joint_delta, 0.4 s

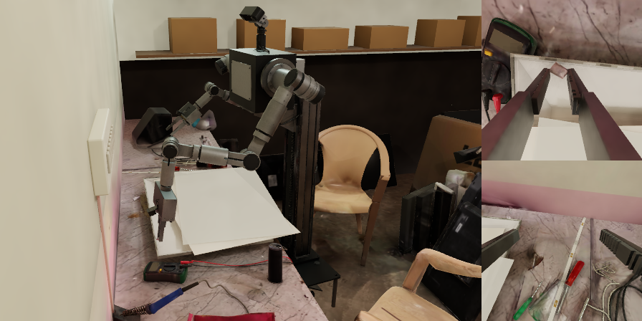R joints 65 -69 -68 -138 28 65 2, 398 -407 241, 78 -1 -62, 0 -100 2, 92. L joints -122 -88 108 -72 -8 93 -15, 630 378 98, 17 0 -99, -3 -100 0, 19. Torso joints 666. Base. Camera 862 1667 843, -36 -87 -34, -92 38 0

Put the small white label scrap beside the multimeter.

L403469533815474281577481 B500500499
